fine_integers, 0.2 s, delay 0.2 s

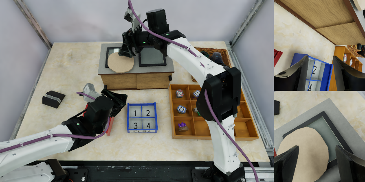R 509 65 206, 34 86 -37, 88 -43 -20, 65. L 297 78 119, 89 -18 -43, 25 -60 76, 45. Camera -5 -5 709, 50 2 -87, 0 -100 -2
50949,6503,20568,-18786,-9969,-11030,6490,29706,7823,11941,20596,8769,11698,4493

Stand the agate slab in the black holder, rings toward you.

50948,6505,20578,-18772,-9968,-11028,6544,32867,8184,15105,15584,10927,12169,4592
